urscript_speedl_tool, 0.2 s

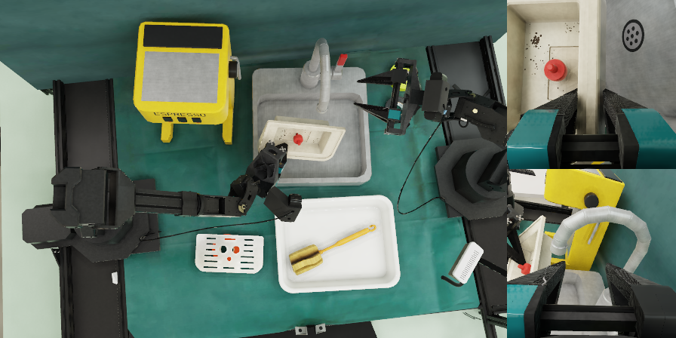R 223 933 330, -98 13 18, 15 -21 97, 42. L 71 1085 244, 53 48 70, -20 87 -44, 19. Camera 1218, 0 98 18, 100 0 0

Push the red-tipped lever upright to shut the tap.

speedl(in_tool([0.118, -0.220, -0.113, 0.21, 0.43, 0.01]), a=5) # right
rq_move(96) # right
speedl(in_tool([-0.055, -0.080, 0.009, 1.16, 0.04, 1.28]), a=5) # left
rq_move(255) # left
